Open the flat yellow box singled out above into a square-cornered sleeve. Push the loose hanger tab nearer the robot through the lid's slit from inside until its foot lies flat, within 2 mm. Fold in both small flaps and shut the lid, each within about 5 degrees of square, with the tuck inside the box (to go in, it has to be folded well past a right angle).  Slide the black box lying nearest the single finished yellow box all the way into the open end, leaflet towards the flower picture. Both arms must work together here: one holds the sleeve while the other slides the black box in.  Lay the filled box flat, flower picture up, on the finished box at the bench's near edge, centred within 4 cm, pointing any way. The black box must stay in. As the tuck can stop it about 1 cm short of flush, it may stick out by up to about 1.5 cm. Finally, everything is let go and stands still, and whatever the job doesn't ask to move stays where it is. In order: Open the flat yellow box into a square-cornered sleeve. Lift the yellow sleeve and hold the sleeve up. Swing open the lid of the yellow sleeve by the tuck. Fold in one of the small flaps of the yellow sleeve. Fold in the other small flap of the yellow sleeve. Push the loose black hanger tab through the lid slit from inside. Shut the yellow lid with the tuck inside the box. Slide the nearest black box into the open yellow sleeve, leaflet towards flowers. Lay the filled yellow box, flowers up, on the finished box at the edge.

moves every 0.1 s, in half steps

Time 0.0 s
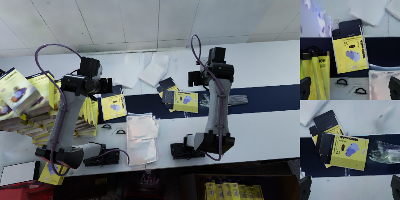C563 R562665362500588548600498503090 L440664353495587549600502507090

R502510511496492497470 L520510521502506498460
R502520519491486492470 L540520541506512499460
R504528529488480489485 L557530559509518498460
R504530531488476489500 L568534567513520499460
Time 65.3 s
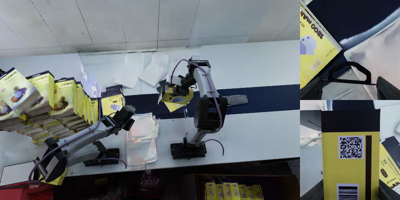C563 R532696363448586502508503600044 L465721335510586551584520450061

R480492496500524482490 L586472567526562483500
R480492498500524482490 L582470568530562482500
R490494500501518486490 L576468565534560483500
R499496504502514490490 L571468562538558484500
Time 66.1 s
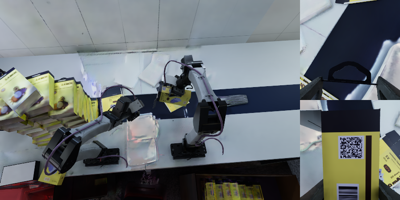C563 R529695362456590504519505598044 L478718351540572557557530423061

R504494503505502497490 L546458542550550488500
L543454538553550491500
L538450535555548491500
L536448534557546494500
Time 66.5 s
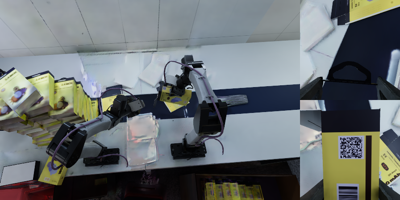C563 R530694363457590506520503598044 L482716357553559561540546421061

L531448529559544494500
L528446524558544496500
L525446519560542498500
L521444517562540499500
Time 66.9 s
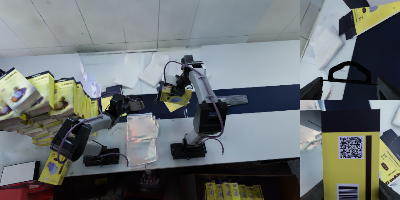C563 R529694363457590506520503598044 L484713361563546563526563427061

L520446510563538501500
L517446508563538501500
L516444503565536503500
L512444501565534503500
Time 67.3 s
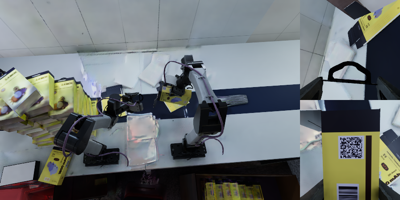C563 R529694363457590506520503598044 L484709363570533563514580442061

L511444494564532505500
L510446492564532505500
L508448489566530508500
L507452487566528508500
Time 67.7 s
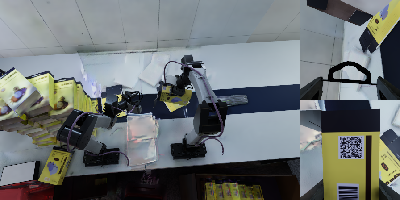C563 R529694363457590506520503598044 L484705364576523561506591459061

L510452482565528510500
L513452478565526510500
L525456477554522505500
L532466476540516502500
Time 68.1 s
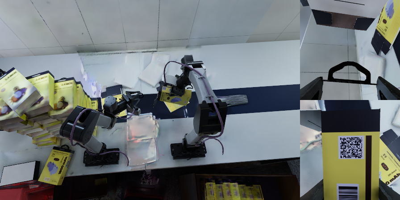C563 R529694363457590506520503598044 L486701363581511558497599485061

L536474477529512500500
L533478478522508501500
L524482485518504500500
L517486489515502499500
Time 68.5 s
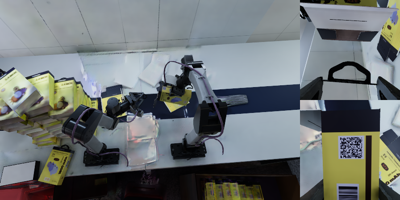C563 R529694363457590506520503598044 L491700360583508555496600493061

L516488491513502499500
L517490489513502499500
L517488489513502499500
L510486492511502498500
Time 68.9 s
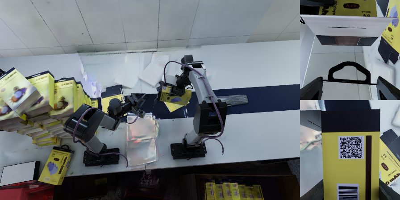C563 R529694363457590506520503598044 L493700359583507555495600495061

L505486495511502498500
L503486496509502498500
L503486495509502498500
L503486495509502498500
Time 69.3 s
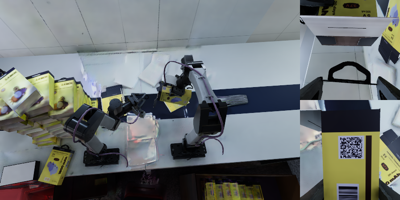C563 R529694363457590506520503598044 L494700359583507556495600495061

L503486495509502498500
L503488495507502497500
L501492496
L501496496
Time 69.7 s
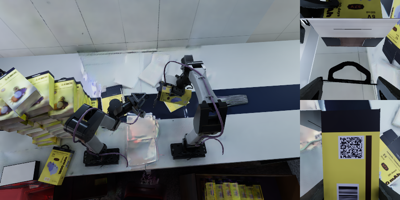C563 R529694363457590506520503598044 L494698359583504556496600499061

hold
hold
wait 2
L513504495500502502500
L526506491497504504500
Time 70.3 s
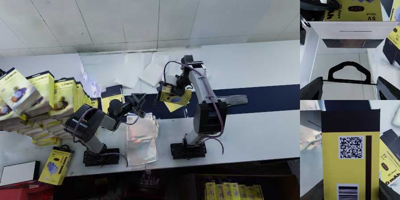C563 R529694363457590506520503598044 L495698358584504554496600499061

L535508489
L536508495495500505500
L534508503495498505500
L531508509497496505500
